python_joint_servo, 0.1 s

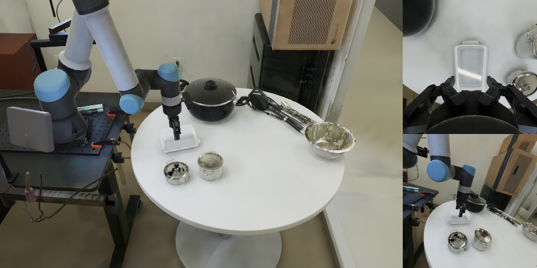R joints -195 -64 139 -166 -90 -24, 411 32 78, 2 0 -100, 16 -99 1, 85. Camera 377 -1081 968, 10 77 -63, 99 -13 0
arm.servo_j([-3.395, -1.122, 2.435, -2.903, -1.570, -0.415])
arm.gripper.move(0.085)

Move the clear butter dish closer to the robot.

arm.servo_j([-3.395, -1.322, 2.416, -2.686, -1.570, -0.415])
